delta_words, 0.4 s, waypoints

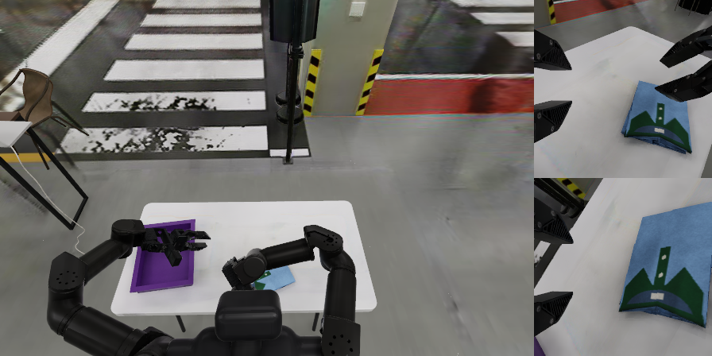R -96 1122 506, 4 79 61, -84 35 -40, 56. L -261 1088 574, 71 63 31, -45 75 -49, 35. Camera 1313, 0 76 65, 100 0 0

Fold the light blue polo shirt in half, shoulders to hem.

R right 4 up 13 away 5 tipleft 1 open 4 L right 0 tipaway 0 open 1
